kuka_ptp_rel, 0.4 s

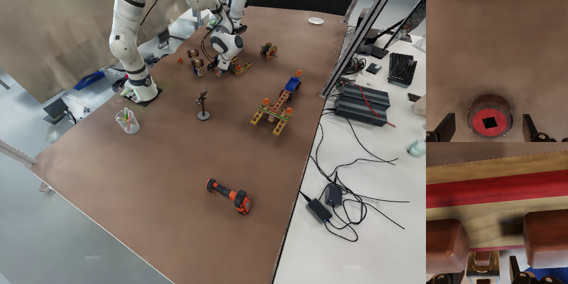R joints 40 31 5 -121 42 123 32, 229 -92 20, -63 20 -75, -31 -95 1, 54. L joints -17 7 -34 -158 -6 153 -28, 193 256 26, -21 6 -97, -28 -96 0, 75. Camera 821 -1087 765, -29 48 -83, 87 49 -2

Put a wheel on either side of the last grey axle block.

R: PTP_REL {A1 -0.30, A2 -0.04, A3 0.30, A4 -0.06, A5 -0.18, A6 0.06, A7 0.12}
R: GRIP(53.6)
L: PTP_REL {A1 -0.34, A2 0.52, A3 0.46, A4 0.01, A5 0.52, A6 0.46, A7 -0.35}
L: GRIP(74.4)
